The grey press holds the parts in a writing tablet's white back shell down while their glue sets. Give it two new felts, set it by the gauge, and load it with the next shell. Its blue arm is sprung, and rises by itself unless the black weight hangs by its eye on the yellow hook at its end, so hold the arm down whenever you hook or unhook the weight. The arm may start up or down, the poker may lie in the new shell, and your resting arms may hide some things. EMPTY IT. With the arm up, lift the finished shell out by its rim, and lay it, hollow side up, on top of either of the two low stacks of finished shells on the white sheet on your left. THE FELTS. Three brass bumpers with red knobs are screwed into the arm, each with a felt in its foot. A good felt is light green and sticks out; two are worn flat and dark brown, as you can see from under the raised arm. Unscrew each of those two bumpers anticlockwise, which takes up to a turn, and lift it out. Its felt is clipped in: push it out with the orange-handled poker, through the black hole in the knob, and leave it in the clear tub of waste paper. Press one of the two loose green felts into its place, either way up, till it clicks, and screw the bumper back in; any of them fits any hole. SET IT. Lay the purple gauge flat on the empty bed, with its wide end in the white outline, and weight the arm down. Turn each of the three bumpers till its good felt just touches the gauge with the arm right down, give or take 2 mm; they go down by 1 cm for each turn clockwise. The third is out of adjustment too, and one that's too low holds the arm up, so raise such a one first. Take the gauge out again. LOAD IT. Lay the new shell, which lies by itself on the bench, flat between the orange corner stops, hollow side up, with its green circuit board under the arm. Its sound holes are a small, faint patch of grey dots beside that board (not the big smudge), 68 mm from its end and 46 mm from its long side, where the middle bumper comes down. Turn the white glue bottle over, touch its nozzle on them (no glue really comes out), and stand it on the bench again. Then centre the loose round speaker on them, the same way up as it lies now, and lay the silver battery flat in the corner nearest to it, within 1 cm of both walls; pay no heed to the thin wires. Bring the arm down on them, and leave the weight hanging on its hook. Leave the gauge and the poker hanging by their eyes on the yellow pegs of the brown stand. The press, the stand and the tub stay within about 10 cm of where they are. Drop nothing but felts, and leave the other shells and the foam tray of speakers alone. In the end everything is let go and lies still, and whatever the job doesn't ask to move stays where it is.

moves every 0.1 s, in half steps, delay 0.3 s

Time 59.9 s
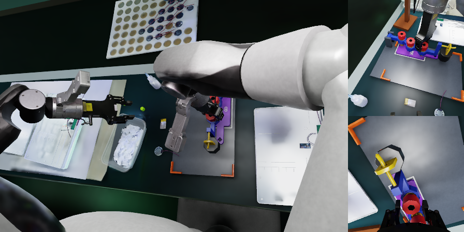C562 R465674315501600501414500551035e525568282 L406658321566574515522500403040e319587249

R500500500500500500471
R500500500500462500490
R500498500500426500490
R502498500500420500490
R502498500500426500490
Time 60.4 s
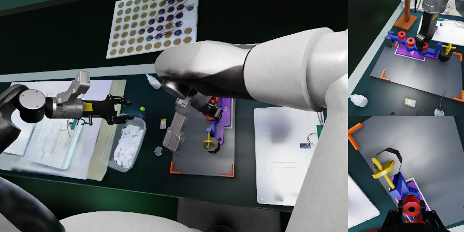C562 R465675314500600500413500548030e526569282 L406658321566574515522500403040e319587249

R500500500500434500490
R500500500500438500490e506514501
R502500502500442500490e510520501
R500500500498448500490
R500500500500452500490
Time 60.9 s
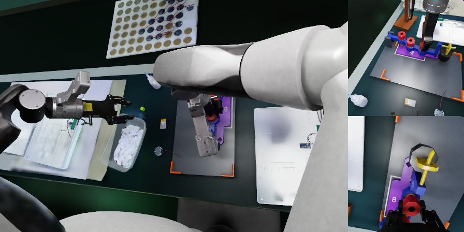C562 R465674314500600501402500481030e525568282 L406658321566574515522500403040e319587249

R500500502500454500490
R502500500500456500490
R500500500500456500490
R500500502500456500490
R500500502498458500490
